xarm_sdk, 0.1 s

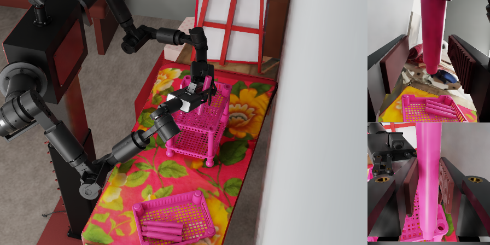R 547 31 470, 24 86 -45, 96 -27 1, 21. L 542 36 409, 26 -96 9, -95 -23 23, 44. Camera 875 -1471 1961, -18 65 -74, 96 26 0
right.set_servo_cartesian([547.3, 30.9, 469.7, 179.3, -63.2, 75.1])
right.set_gripper_position(211)
left.set_servo_cartesian([542.3, 36.1, 408.5, 68.3, -75.8, 36.1])
left.set_gripper_position(433)

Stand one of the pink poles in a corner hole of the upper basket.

right.set_servo_cartesian([548.2, 29.7, 467.0, 179.7, -62.8, 74.7])
right.set_gripper_position(0)
left.set_servo_cartesian([545.5, 21.4, 410.5, 68.6, -75.8, 35.7])
left.set_gripper_position(0)
